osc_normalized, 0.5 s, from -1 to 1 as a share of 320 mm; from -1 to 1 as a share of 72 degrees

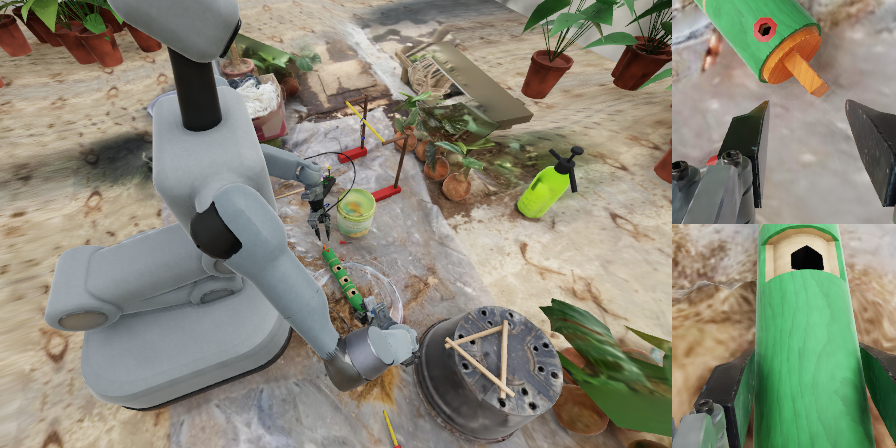R 300 -189 28, -10 72 -68, 99 13 0, 52. L 268 132 63, -2 -53 -85, -81 51 -30, 39. Camera 61 -565 1149, 21 56 -80, 94 -35 0

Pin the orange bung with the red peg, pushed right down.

[0.000, 0.000, 0.000, 0.000, 0.000, 0.000, 0.78, 0.098, -0.008, 0.002, 0.252, -0.291, -0.427, 0.22]
